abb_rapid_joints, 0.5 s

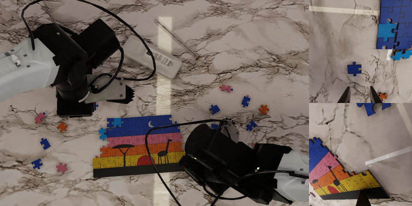R joints 65 94 42 -9 -2 100, 152 -83 17, 19 44 -88, -54 -70 -47, 0. L joints -44 118 85 -59 1 43, 269 138 31, -3 0 -100, -100 -6 3, 26. Camera -2 -4 859, 32 -1 -95, 2 -100 2
T_ROB_R: MoveAbsJ [64.6,94.5,41.7,-8.6,-1.6,100.0], vmax, fine, tool0;
T_ROB_R: g_MoveTo 0.0;
T_ROB_L: MoveAbsJ [-44.4,118.3,85.2,-58.7,1.3,42.6], vmax, fine, tool0;
T_ROB_L: g_MoveTo 26.2;

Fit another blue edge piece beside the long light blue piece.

T_ROB_R: MoveAbsJ [64.0,95.0,41.9,-10.5,-0.2,100.3], vmax, fine, tool0;
T_ROB_L: MoveAbsJ [-51.8,111.5,83.3,-62.2,0.7,35.1], vmax, fine, tool0;
T_ROB_L: g_MoveTo 26.9;
